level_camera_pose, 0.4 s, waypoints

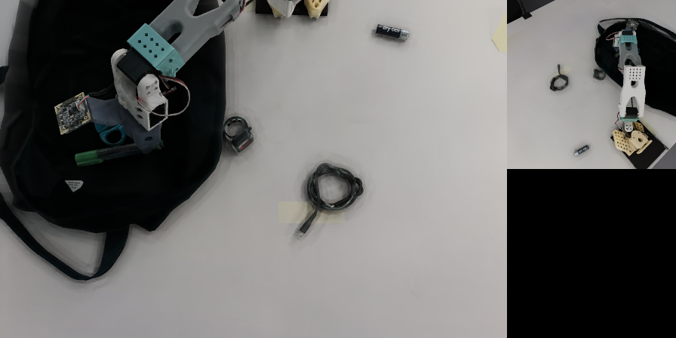R -179 510 152, -24 94 -25, 39 -15 -91, 25. Camera 534, -4 98 21, 100 4 0
R455627288476594475539485409025

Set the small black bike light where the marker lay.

R461615287475592471537482409026
